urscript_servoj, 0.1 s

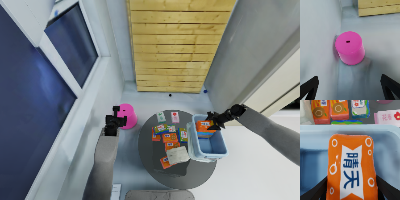R joints -27 -56 51 77 -8 -2 61, 538 -328 186, 2 53 -85, 100 -5 0, 60. L joints -6 8 1 -97 -1 39 1, 590 297 202, 78 9 -62, -1 -99 -15, 89. Torso joints -429. Base. Camera 157 60 942, 62 1 -78, 1 -100 -1
servoj([-0.4790, -0.9720, 0.8855, 1.3516, -0.1480, -0.0417, 1.0733]) # right
rq_move(85) # right
servoj([-0.1124, 0.1451, 0.0163, -1.6868, -0.0175, 0.6877, 0.0119]) # left
rq_move(3) # left
set_torso([-0.429])
set_base([0.000, 0.000, 0.0000])

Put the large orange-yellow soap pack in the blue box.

servoj([-0.4779, -0.9628, 0.8890, 1.3340, -0.1433, -0.0308, 1.0687]) # right
rq_move(133) # right
set_base([0.000, 0.000, -0.0003])
